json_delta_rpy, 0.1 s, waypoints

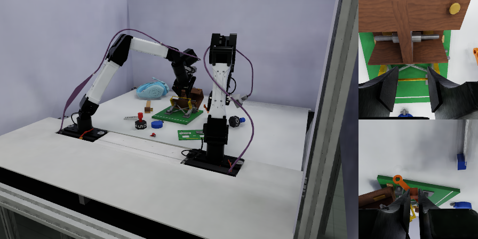R 388 -143 61, 11 19 -98, -98 -13 -13, 12. L 418 12 97, 55 -3 -84, -5 -100 1, 45. Camera -878 -591 513, 84 41 -36, 44 -90 0

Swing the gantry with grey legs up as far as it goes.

{"right": {"position": {"x": 1.2, "y": 3.8, "z": -8.4}, "rotation": {"roll": 4.1, "pitch": 9.4, "yaw": -8.2}, "grip": 0.01}, "left": {"position": {"x": 5.4, "y": 6.5, "z": 4.9}, "rotation": {"roll": 0.8, "pitch": -0.7, "yaw": 1.0}, "grip": 0.46}}
